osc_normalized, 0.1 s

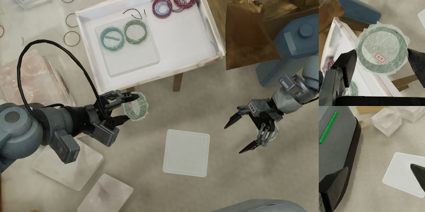R 231 -197 243, -28 80 -52, 94 12 -33, 85. L 362 44 408, 11 -78 -62, -47 51 -72, 64. Camera 139 45 1330, 22 -6 -97, -29 -96 0

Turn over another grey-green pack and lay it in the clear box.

[-0.008, -0.071, -0.050, -0.070, -0.053, 0.052, -0.69, 0.044, 0.006, 0.026, 0.075, 0.020, 0.020, 0.02]
